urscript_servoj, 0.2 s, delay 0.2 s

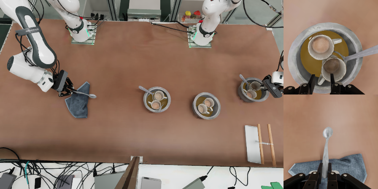R joints -28 15 31 -125 32 139 -108, 571 -427 156, 8 48 -88, 99 -10 3, 14. L joints 22 22 10 -110 9 125 83, 500 848 142, -17 8 -98, -85 -52 10, 34. Camera 881 24 1037, -32 -1 -95, -3 100 0
servoj([-0.4927, 0.2616, 0.5373, -2.1840, 0.5545, 2.4229, -1.8880]) # right
rq_move(214) # right
servoj([0.3767, 0.3834, 0.1729, -1.9203, 0.1541, 2.1893, 1.4457]) # left
rq_move(158) # left

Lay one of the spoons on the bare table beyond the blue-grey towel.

servoj([-0.6918, 0.3701, 0.4314, -2.0831, 0.5957, 2.2232, -2.1947]) # right
rq_move(255) # right
servoj([0.4143, 0.4104, 0.1402, -1.8948, 0.1498, 2.1900, 1.4815]) # left
